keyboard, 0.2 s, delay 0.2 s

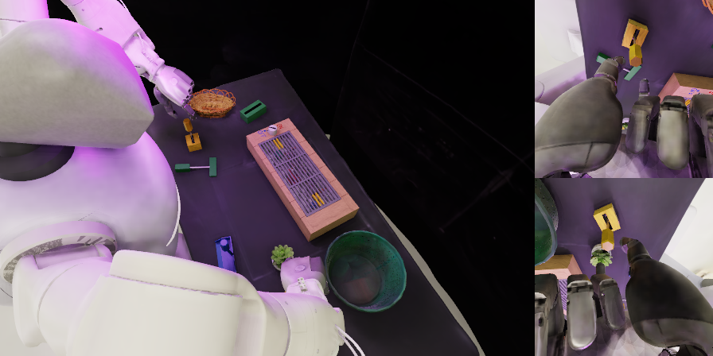R 62 732 156, 10 99 -2, -24 0 -97, 45, tips -52 -68 201, -50 -124 200, -26 -77 97, -6 -79 92, 12 -86 83. L -271 730 692, 2 99 11, 99 0 -16, 40, tips -49 72 196, -47 123 197, -27 81 94, -5 83 90, 13 89 80. Camera 891, 0 85 53, 100 0 0

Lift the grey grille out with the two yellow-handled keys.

R> d3 f24 w3 x1 L> d1 f24 w3 z2
